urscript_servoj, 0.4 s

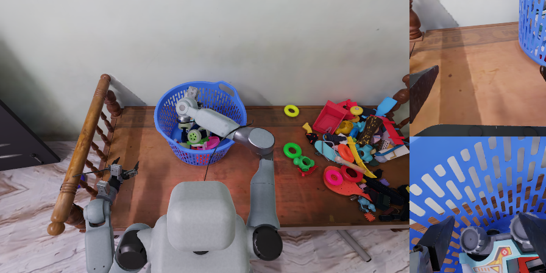R joints -143 -84 115 64 143 -6 70, 756 31 212, 73 -8 -68, -25 -95 -16, 70. L joints 97 -64 -73 -133 -37 36 26, 422 354 150, 94 -21 -27, -21 -98 0, 101. Camera -100 9 1152, 55 -3 -84, -2 -100 3
servoj([-2.4924, -1.4576, 2.0102, 1.1107, 2.4988, -0.1026, 1.2254]) # right
rq_move(80) # right
servoj([1.6981, -1.1205, -1.2806, -2.3293, -0.6527, 0.6318, 0.4525]) # left
rq_move(0) # left

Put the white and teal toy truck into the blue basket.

servoj([-2.3766, -1.4290, 2.0849, 1.1878, 2.5824, -0.1370, 1.3423]) # right
rq_move(79) # right
